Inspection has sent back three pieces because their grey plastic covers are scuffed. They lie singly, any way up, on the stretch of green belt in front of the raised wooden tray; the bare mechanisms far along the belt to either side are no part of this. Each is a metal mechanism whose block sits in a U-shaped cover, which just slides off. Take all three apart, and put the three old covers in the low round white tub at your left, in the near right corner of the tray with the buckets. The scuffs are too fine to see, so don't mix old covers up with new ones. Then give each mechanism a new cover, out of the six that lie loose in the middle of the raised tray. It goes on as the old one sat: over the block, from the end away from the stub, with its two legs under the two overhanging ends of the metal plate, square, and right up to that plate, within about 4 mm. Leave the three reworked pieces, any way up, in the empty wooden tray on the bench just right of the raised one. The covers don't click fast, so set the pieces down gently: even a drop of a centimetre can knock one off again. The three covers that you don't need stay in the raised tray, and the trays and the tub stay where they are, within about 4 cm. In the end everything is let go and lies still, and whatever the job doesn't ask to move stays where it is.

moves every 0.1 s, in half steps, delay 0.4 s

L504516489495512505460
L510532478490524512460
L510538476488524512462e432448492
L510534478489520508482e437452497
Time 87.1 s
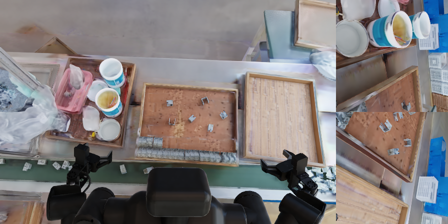C569 R610754299468556577593503536107e577737191 L425756306526558577595499468102e424723182

L508534476490522510494
L510536474490524510500
L512536476491524508500
L512534476491524508500
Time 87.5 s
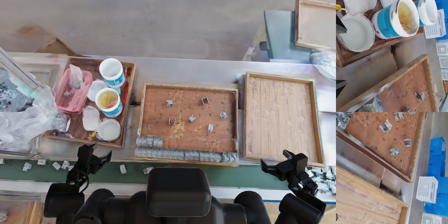C569 R610754299468556577593503536107e577737191 L427761302532564570589504455061e417717181

L510532478491524506500
L509530480492522503500
L506530479495522505500
L508532476493524505500
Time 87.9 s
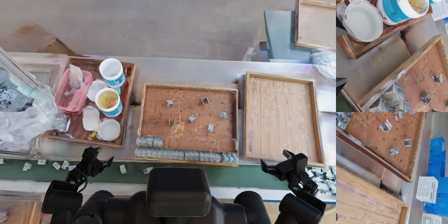C569 R610754299468556577593503536107e577737191 L429768297540571558578506438060e407711183

L510536476492526503500
L512536476494528503500
L510534474494526503500
L508532476494524501500
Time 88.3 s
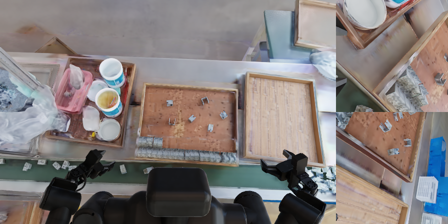C569 R610754299468556577593503536107e577737191 L431774293547575548566506425060e401707186

L508530478496522501500
L507528481496522501500
L508530478496524499500
L508534478498526498500
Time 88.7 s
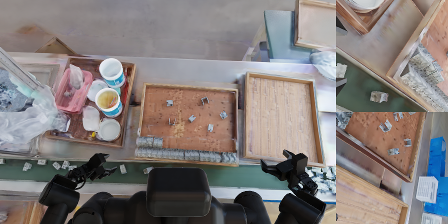C569 R610754299468556577593503536107e577737191 L433781289553577536551505414060e395705191

L509530480498522498500
L505524485498518498500
L503512491500510498500
L500504498
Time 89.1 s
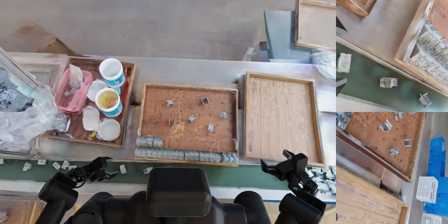C569 R610754299468556577593503536107e577737191 L435786285559577526537503407060e391705195

hold
hold
L511518504
L522532510
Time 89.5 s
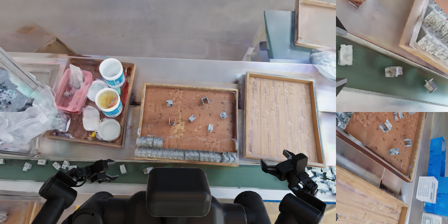C569 R610754299468556577593503536107e577737191 L435789283561576521530502405060e389706199

L527544514498500498500
L525552514
L514550510
L505544503
L500536502
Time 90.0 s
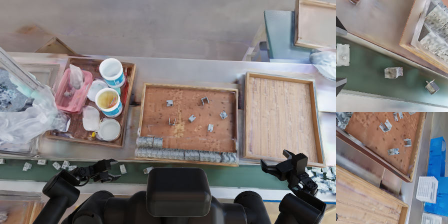C569 R610754299468556577593503536107e577737191 L439796285562576520530501405060e388709202

L500530502
L500516502
L500506502
hold
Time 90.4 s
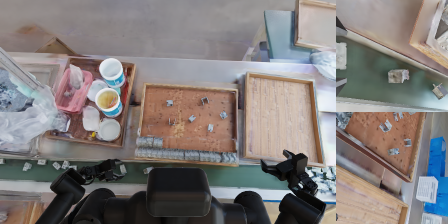C569 R610754299468556577593503536107e577737191 L441804286562576520530501405060e389714206

hold
hold
L500500502500500498460
L500500500500500498460
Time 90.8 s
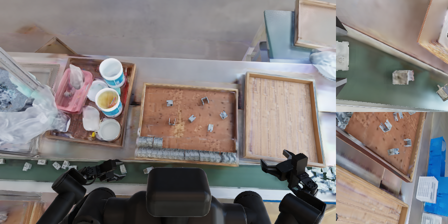C569 R610754299468556577593503536107e577737191 L441806286562576520530501405060e389715207

L500500500500500500460
L500500500500500500460
L500500498500500500460
L500500498500500500460
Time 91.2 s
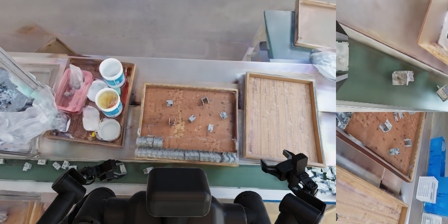C569 R610754299468556577593503536107e577737191 L441806286562576520530501405045e389715207

L500476500
L500452500
L500434502505508503490
L498428502508514509490
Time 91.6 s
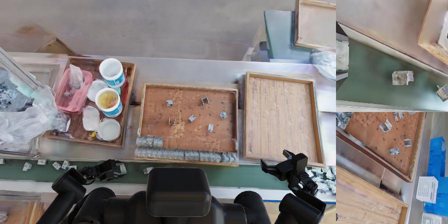C569 R610754299468556577593503536107e577737191 L441806286562576520530501405045e389714206

L499426508518538521490
L500424512528558534490
L503430516530558531490
L506438513525550526490
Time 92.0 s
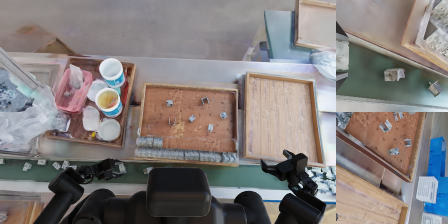C569 R610754299468556577593503536107e577737191 L441794286561577519526504403045e386709206

L504454509518536519490
L506466509514526512490
L506456513519532517490
L509438519526544522490
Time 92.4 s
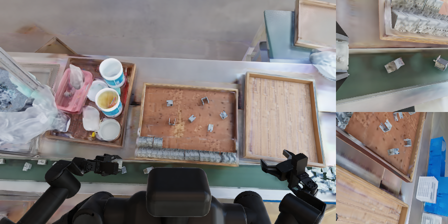C569 R610754299468556577593503536107e577737191 L440780289548587513483524404045e381700210

L514438520526540520490
L511446518523530516490
L513452516521526515490
L511456518521526515490
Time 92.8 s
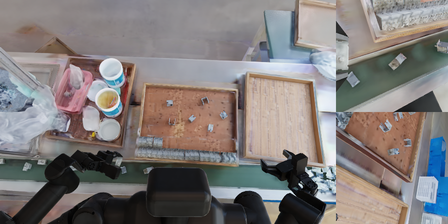C569 R610754299468556577593503536107e577737191 L442771292541590515457533416045e379697213

L521460527523528514490
L527462536527528516490
L529476536522522512490
L528490532516514507490
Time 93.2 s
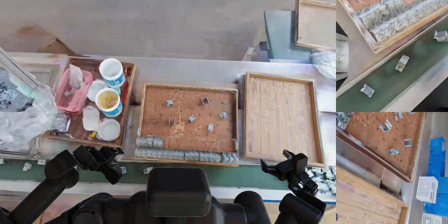C569 R610754299468556577593503536107e577737191 L444761295534592521437539432045e377695216

L537500538516512509490
L547502547521514513490
L543502537516512509490
L533502525510508508490
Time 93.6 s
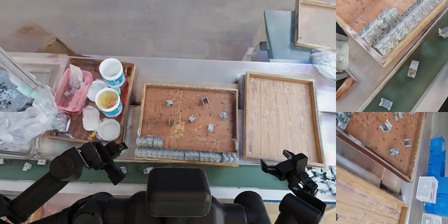C569 R610754299468556577593503536107e577737191 L448757302529591531425541449045e374693227

L542502541515510516490
L559502557520514521490
L555504545516514520490
L542506533511510516490
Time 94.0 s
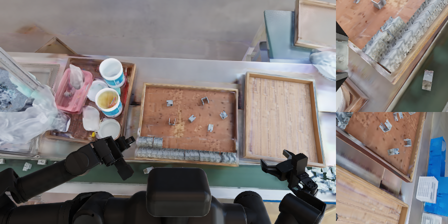C569 R610754299468556577593503536107e577737191 L456757311524588540419541459045e374686248

L538504540511506518490
L542504543512506520490
L544510541509504519490
L543514539509500517490
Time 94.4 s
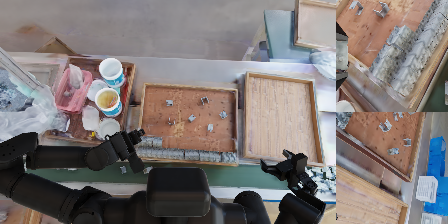C569 R610754299468556577593503536107e577737191 L466757323514585550410532470045e384677278

L536520532505496517490
L530526523501494516490
L538542534498494525490
L548558544498496535490
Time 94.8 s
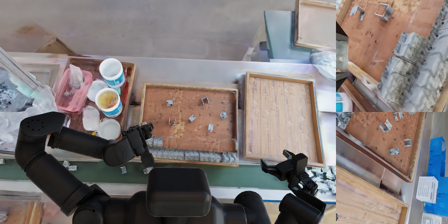C569 R610754299468556577593503536107e577737191 L473759331504583556407523473045e398676294

L540560533500500522490
L521562515500500510490
L502554502
L502542498
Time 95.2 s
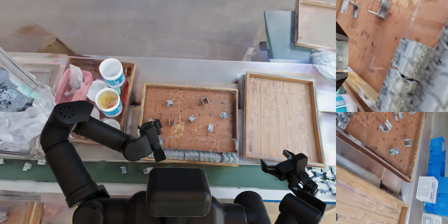C569 R610754299468556577593503536107e577737191 L482769338485582555405504468045e417680307

L500522500
L500508500
hold
hold
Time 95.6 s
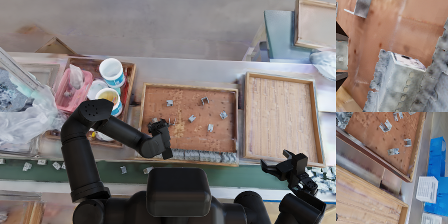C569 R610754299468556577593503536107e577737191 L483778339482581555405500468045e426685310

hold
L502502500500500500514
L500502500500500500513
L500500500500500500511
hold
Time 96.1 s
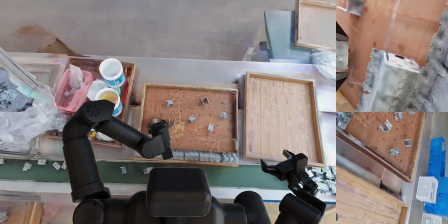C569 R610754299468556577593503536107e577737191 L483778339482582555405500468045e426686310

hold
hold
hold
L500476500
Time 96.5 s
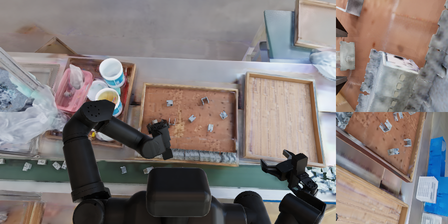C569 R610754299468556577593503536107e577737191 L483779339482582555405500468057e426686310

L500452500
L494440491498492488500
L484442480496482476500
L466454459492464457500
L458464445489452439500
L455480439484454444500
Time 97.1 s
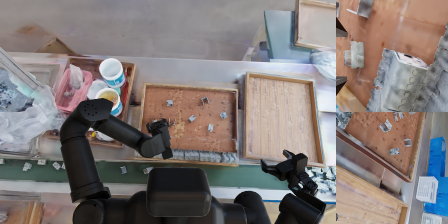C569 R610754299468556577593503536107e577737191 L482770338483583553407504464057e418684307

L462484446486460454500
L475488462490472469500
L481496471492482479500
L476498468490478475500
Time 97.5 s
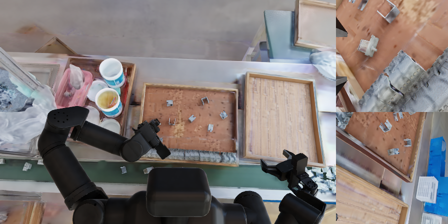C569 R610754299468556577593503536107e577737191 L473764328501590544430532436057e401687296

L466500457487472470500
L471498462490476475500
L478498469491482481500
L471496462486476478500
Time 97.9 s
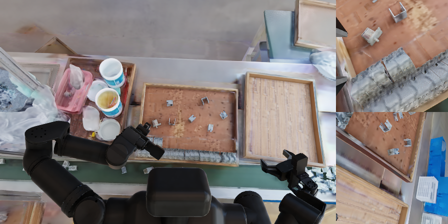C569 R610754299468556577593503536107e577737191 L468763322510592539447538424057e389692284

L461496452483470473500
L464494460488474476500
L468494469491480483500
L468496467489482484500
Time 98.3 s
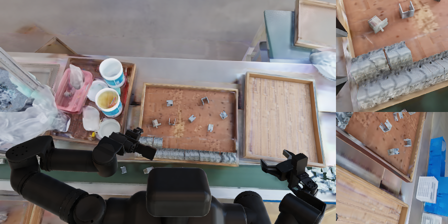C569 R610754299468556577593503536107e577737191 L462763314519593532468537413057e380692269

L462498460486478480500
L461498464487478484500
L464498468488482488500
L467508465487484486500
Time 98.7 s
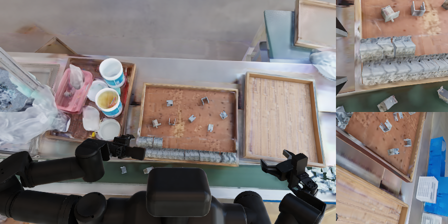C569 R610754299468556577593503536107e577737191 L454763304530592527492530405057e373684250

L463518466487482486500
L468532469488482488500
L475540474488484490500
L479550475486486490500
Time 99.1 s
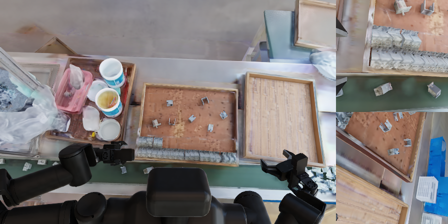C569 R610754299468556577593503536107e577737191 L448763297537590522507521403057e372677236

L480556477488486490500
L482558477488488490500
L483558475488490492500
L484552478493492493500
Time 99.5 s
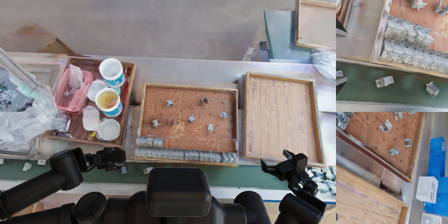C569 R610754299468556577593503536107e577737191 L443772292542589520519513403057e372675230

L486548480493494495500
L479564475493494495500
L476578470493494495500
L476568470494496499500
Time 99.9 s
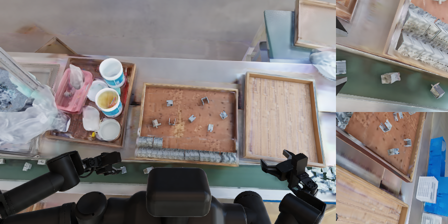C569 R610754299468556577593503536107e577737191 L439783288546587517526505404057e372678232

L486546478
L494522491
L497508496
hold
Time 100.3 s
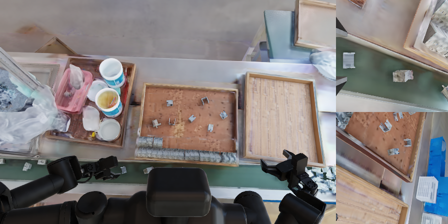C569 R610754299468556577593503536107e577737191 L435796284547587516530502405057e372681235

hold
hold
hold
hold
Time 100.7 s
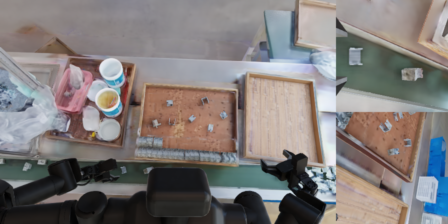C569 R610754299468556577593503536107e577737191 L435797283547587516530501405057e372683238

hold
L521510506498500498491
L539522513498500498491
L535534514500500500494
L520542509
L506542501
L502538498
L498522498
L498506498
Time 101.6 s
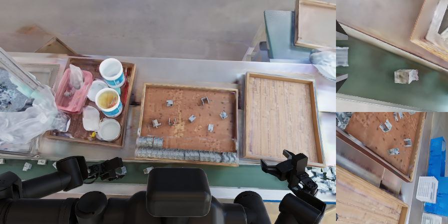C569 R610754299468556577593503536107e577737191 L441805285548587516530501405048e373688245

hold
hold
L500500500500500500460
L500500500500500500460
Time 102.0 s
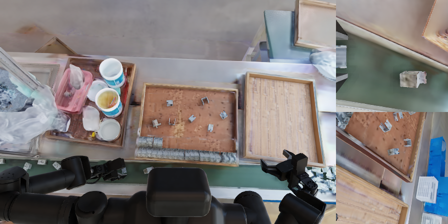C569 R610754299468556577593503536107e577737191 L441809285547587515530500405048e373691248

L500500500500500500464
L500498502500500500471
L500496502500500500471
L498496500500500500471
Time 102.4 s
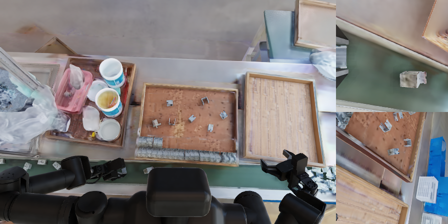C569 R610754299468556577593503536107e577737191 L441808285548587515530500405029e373691248

L500474502
L501450504
L497422519507508507490
L491404532512516512490
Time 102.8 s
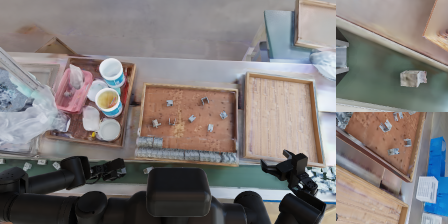C569 R610754299468556577593503536107e577737191 L441807284547587515530500405029e373689246

L495414540514516512490
L492434538513516514490
L493446530510514512490
L493448530510512512490
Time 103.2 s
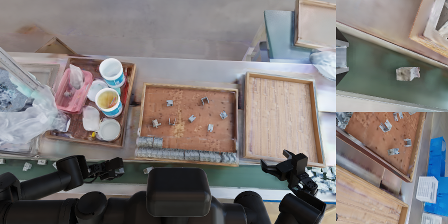C569 R610754299468556577593503536107e577737191 L439793287543589514523505403030e372684239

L492452526508514513490
L495454527510514510490
L488458535510514512490
L485460539509516515490
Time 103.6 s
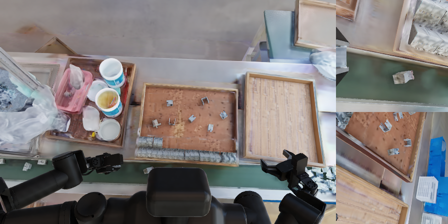C569 R610754299468556577593503536107e577737191 L437782292536592515511512401030e372680234

L485474543508514513490
L487488543508512509490
L480496548508514511490
L476496557509516515490
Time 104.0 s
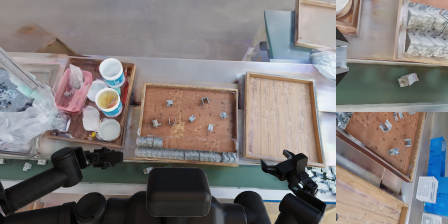C569 R610754299468556577593503536107e577737191 L434775297530594516500517401030e372679234

L479496554506514513490
L482496548506514511490
L477496555506516513490
L475496563507518515490
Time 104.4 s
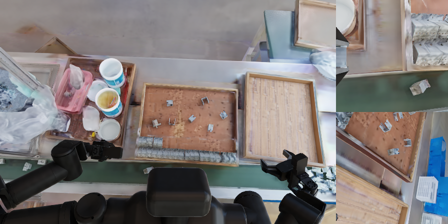C569 R610754299468556577593503536107e577737191 L430774306523596518488521403030e372680238

L476496559506516513490
L480496550504514511490
L480500548504514513490
L480504550506514513490
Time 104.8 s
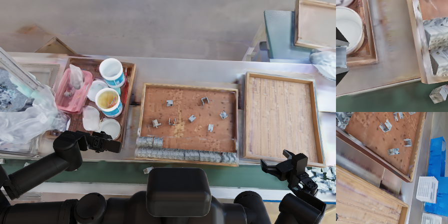C569 R610754299468556577593503536107e577737191 L426774316516597519474522406030e372683244

L480512550504514511490
L480518550502514514490
L478536551502516514490
L480552550502516514490
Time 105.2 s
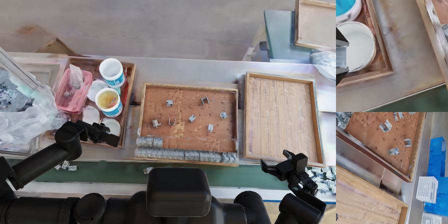C569 R610754299468556577593503536107e577737191 L422775325509598520462522410030e373685251

L486554533501508508490
L498552513
L498546502
L500540502
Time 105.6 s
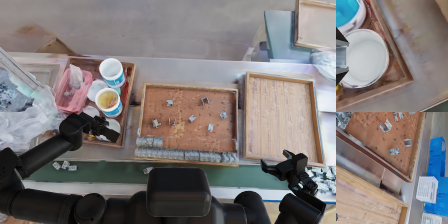C569 R610754299468556577593503536107e577737191 L417784337501598522449519416030e376689259

L498522502
L498506502
hold
hold
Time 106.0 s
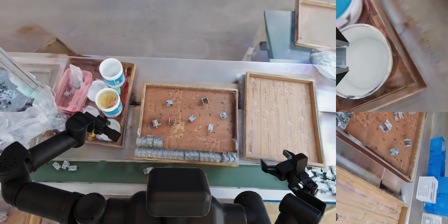C569 R610754299468556577593503536107e577737191 L417792338501598521449519416029e377692264

hold
L502498502500500502515
L500498502500500502515
L502500500500500500512
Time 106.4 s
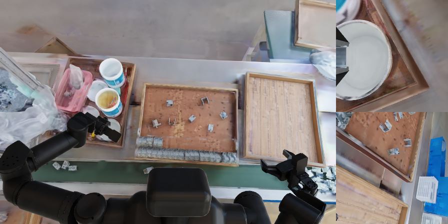C569 R610754299468556577593503536107e577737191 L417793338501598521449519416030e378693265

hold
hold
hold
hold
L502476498
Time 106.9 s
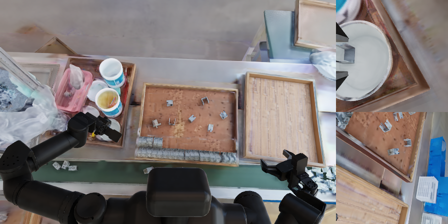C569 R610754299468556577593503536107e577737191 L417793338500598521449518416043e378693265

L501452496
L502440489501498496500
L507438481503494493500
L522468451503486483500
L534494431501482473500
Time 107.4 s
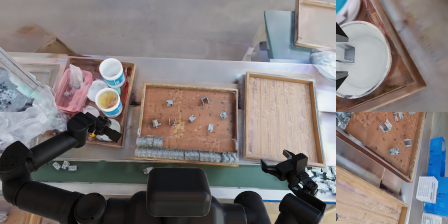C569 R610754299468556577593503536107e577737191 L417787336501598521449518416043e376690261

L528512428498484478500
L519510446497488484500
L521510448497488484500
L522510443499484482500
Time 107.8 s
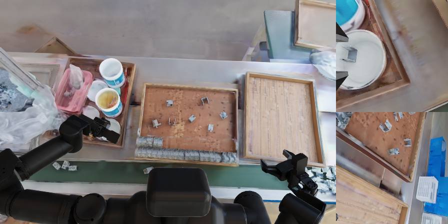C569 R610754299468556577593503536107e577737191 L422781327512596523461526412043e374687253

L522510443497486482500
L518510450496490487500
L521510448497488484500
L526510439496486478500
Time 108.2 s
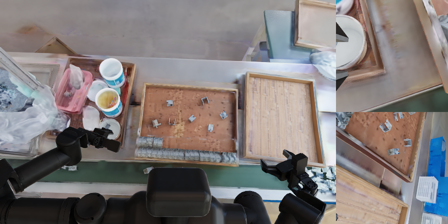C569 R610754299468556577593503536107e577737191 L427783318521595525472530409043e372685246

L520510444495488483500
L516510454496490487500
L523510447495488483500
L525510437492486479500
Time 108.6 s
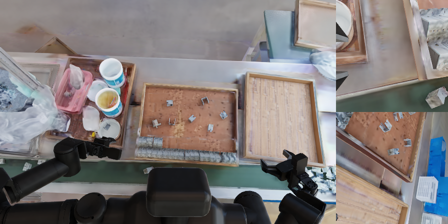C569 R610754299468556577593503536107e577737191 L432784306532591526486531406043e372682239

L522510441493488481500
L516508454496492487500
L519508448493490483500
L527510436492486479500
